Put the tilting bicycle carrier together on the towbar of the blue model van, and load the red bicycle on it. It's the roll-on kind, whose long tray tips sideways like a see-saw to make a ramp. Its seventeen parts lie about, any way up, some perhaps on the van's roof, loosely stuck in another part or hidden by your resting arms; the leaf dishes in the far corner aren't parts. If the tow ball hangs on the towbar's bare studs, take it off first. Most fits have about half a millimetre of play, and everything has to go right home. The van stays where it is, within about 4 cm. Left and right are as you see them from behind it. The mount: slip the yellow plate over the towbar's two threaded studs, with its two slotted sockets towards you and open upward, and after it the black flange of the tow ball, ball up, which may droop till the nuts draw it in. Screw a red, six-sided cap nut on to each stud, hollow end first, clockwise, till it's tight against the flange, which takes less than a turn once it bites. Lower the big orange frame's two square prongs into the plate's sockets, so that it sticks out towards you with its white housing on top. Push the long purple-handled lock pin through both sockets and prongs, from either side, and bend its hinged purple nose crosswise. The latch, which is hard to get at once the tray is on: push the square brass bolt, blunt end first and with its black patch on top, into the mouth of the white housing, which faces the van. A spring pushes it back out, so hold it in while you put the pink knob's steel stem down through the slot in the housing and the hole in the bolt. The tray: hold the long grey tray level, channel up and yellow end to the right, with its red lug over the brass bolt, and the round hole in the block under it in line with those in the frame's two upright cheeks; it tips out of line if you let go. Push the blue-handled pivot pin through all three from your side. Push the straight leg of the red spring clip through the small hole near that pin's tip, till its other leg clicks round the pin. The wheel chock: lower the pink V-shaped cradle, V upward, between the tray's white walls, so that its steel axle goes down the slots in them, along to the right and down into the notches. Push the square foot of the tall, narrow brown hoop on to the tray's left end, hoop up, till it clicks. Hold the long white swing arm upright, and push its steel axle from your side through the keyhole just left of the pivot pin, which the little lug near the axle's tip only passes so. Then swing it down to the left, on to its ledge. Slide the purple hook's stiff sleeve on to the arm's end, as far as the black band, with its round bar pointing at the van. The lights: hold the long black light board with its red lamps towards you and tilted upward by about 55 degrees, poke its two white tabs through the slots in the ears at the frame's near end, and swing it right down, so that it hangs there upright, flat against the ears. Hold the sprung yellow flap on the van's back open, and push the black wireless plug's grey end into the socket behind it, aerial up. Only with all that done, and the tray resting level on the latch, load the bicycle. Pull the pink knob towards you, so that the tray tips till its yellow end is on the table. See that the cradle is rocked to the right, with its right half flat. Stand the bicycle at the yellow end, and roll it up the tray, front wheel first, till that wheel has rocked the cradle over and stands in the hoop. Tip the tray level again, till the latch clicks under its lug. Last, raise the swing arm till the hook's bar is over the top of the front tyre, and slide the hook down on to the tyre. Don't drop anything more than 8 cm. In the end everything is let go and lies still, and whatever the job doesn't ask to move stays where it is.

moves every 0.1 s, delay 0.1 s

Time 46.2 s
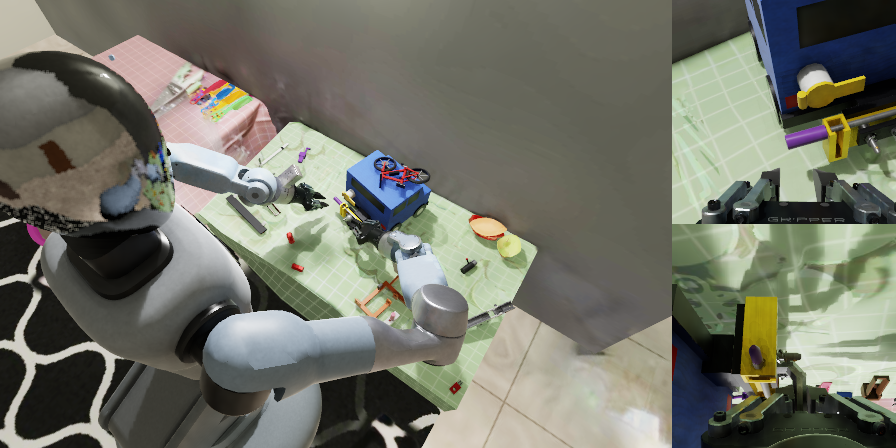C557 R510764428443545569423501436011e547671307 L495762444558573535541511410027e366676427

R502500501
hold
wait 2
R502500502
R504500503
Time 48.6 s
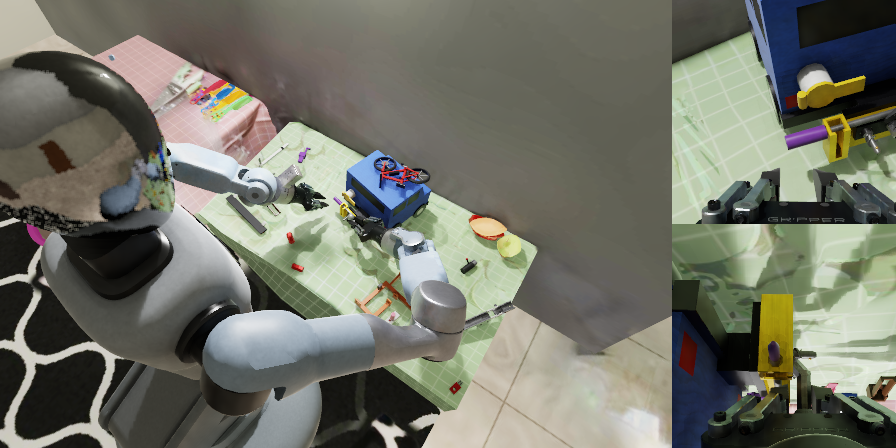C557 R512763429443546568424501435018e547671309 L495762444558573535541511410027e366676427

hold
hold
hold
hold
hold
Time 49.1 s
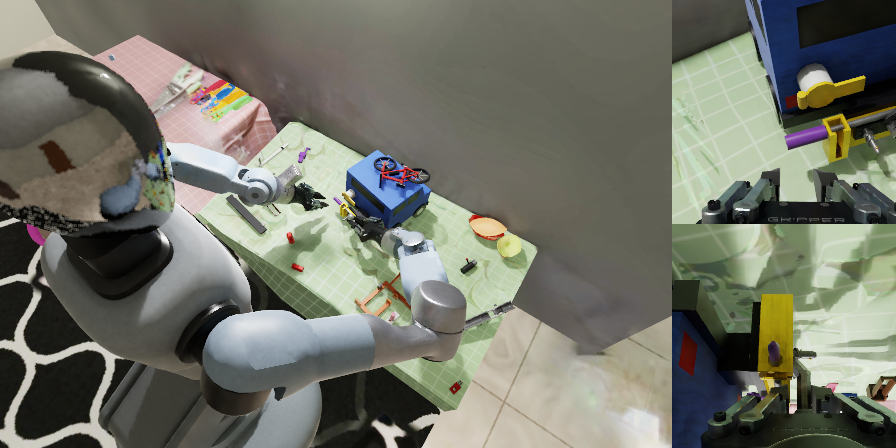C557 R512763429443546568424501435018e547671309 L495762444558573535541511410027e366676427

hold
hold
hold
hold
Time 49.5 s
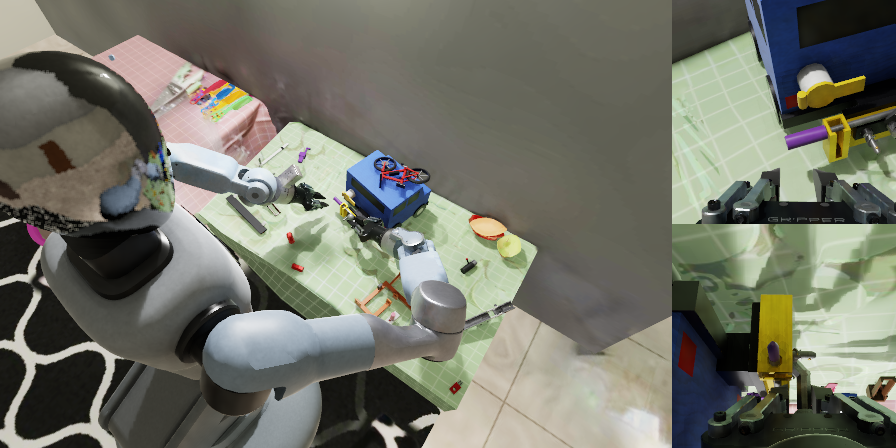C557 R512763429443546568424501435018e547671309 L495762444558573535541511410027e366676427

hold
hold
hold
R505496494
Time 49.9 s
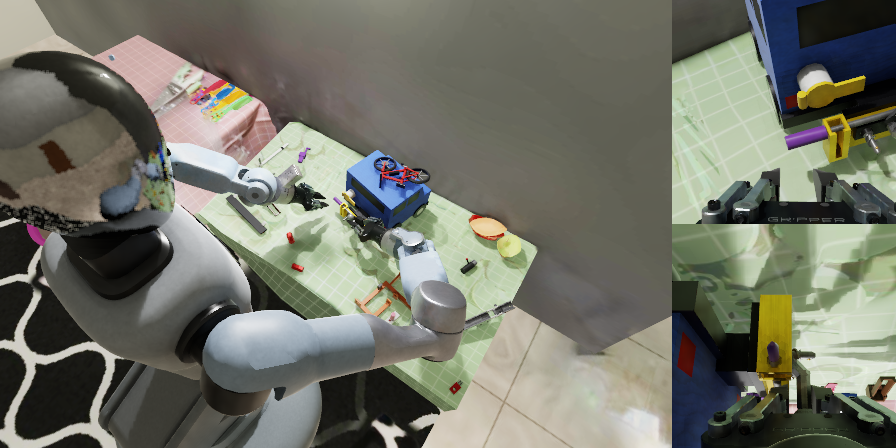C557 R512763429443546568424501435018e547670308 L495762444558573535541511410027e366676427

R510492488
R514489487
R512489487
R499486481499496498500
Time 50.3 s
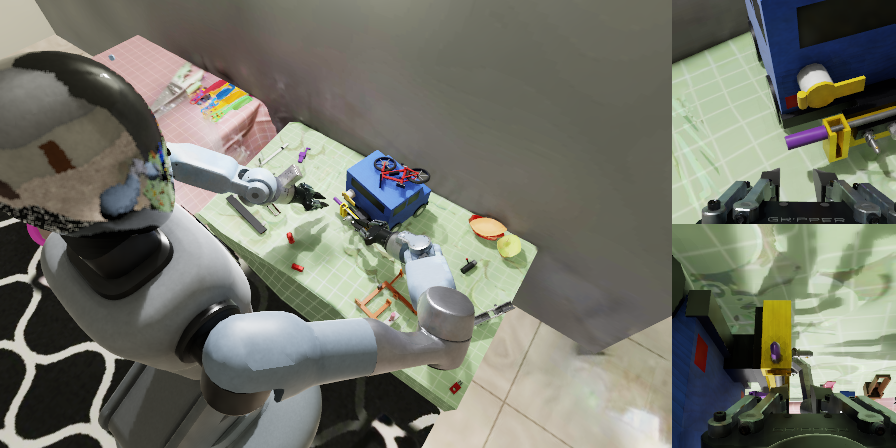C557 R516760424443546568423500436018e550667303 L495762444558573535541511410027e366676427

R487484475498493496500
R481481476498491495500
R475487476497491496500
R472492477497491496500
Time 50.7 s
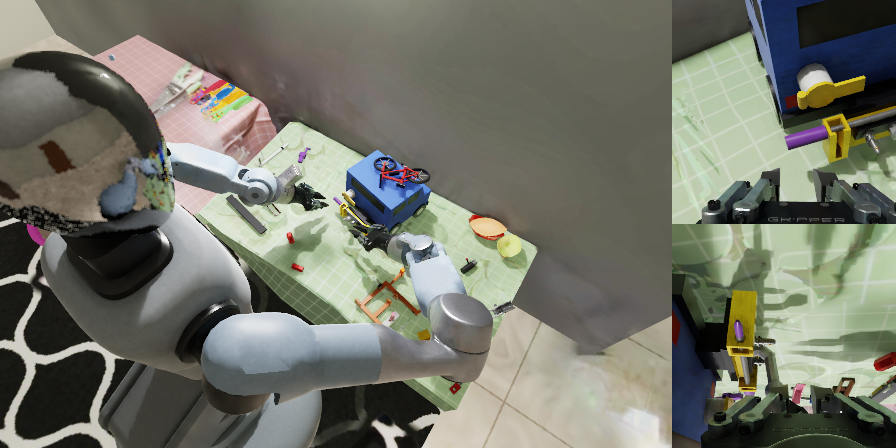C557 R509755412439553558432502427018e553659297 L495762444558573535541511410027e366676427

R470496475497491496500
R482496486499495497500
R481498487499495497500
R476502481497493496500
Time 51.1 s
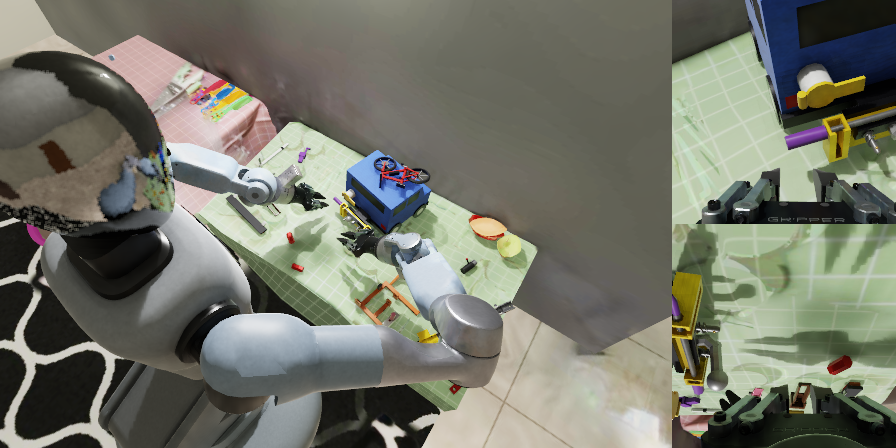C557 R502755406437558552438503422018e555655295 L495762444558573535541511410027e366676427

R470501477497491496500
R481499487499495498500
R481501487499495498500
R477506482497493496500
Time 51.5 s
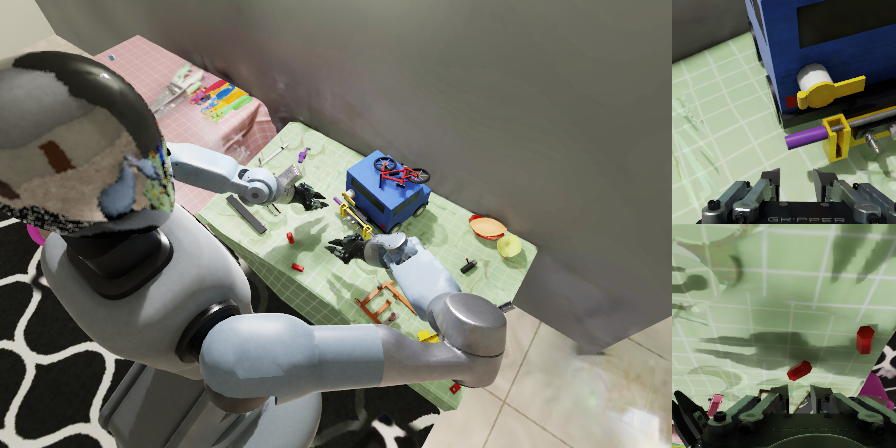C557 R493756398436562544445503416018e555653295 L495762444558573535541511410027e366676427

R472505481497492496500
R480502489499495497500
R485505492499496498500
R487508493499495498500
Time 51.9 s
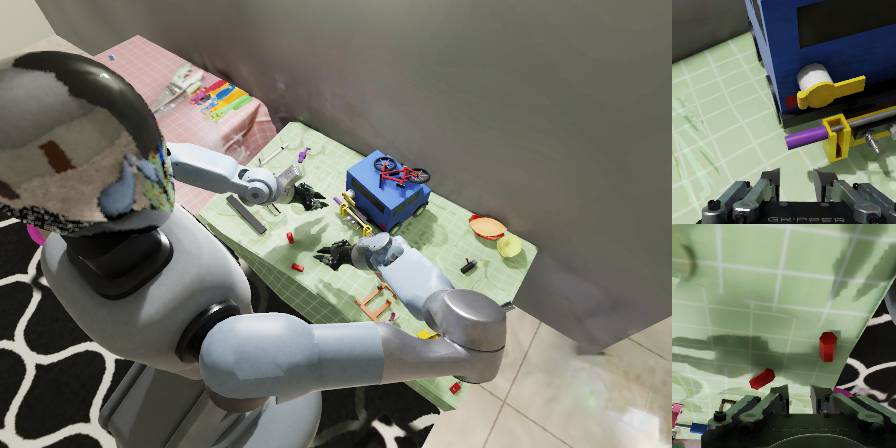C557 R485759393435567537452502412018e555652297 L495762444558573535541511410027e366676427

R487508495499495498500
R489508495499497498500
R491506496499498499500
R492505496499498499500
